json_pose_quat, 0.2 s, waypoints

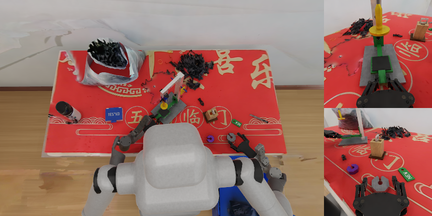R 182 -373 43, 79 57 -21, 59 -81 1, 65. L 331 52 43, 63 -70 -34, -74 -67 1, 18. Camera 0 44 1200, 32 -1 -95, -5 -100 0
{"right": {"position": [0.182, -0.373, 0.043], "rotation": [0.188, -0.740, -0.245, -0.598], "gripper": 0.065}, "left": {"position": [0.331, 0.052, 0.043], "rotation": [0.239, 0.749, -0.329, 0.524], "gripper": 0.018}}

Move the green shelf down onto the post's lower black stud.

{"right": {"rotation": [0.189, -0.740, -0.245, -0.598]}, "left": {"position": [0.331, 0.052, 0.039], "rotation": [0.239, 0.748, -0.329, 0.525], "gripper": 0.000}}
